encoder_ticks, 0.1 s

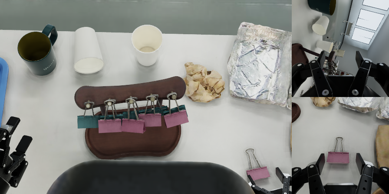R joints -11 -25 48 71 38 12 6, 272 -284 37, 74 21 -64, 27 -96 0, 67. L joints 27 21 -74 -96 -127 13 18, 320 249 213, 92 -31 -22, 28 16 95, 67. Camera 48 -13 1149, 35 1 -94, 2 -100 0
1927,1761,2590,2853,2475,2190,2115,67,2351,2282,1205,958,606,2197,2247,67

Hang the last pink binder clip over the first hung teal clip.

1937,1778,2585,2818,2471,2205,2105,68,2351,2282,1205,958,606,2197,2247,68
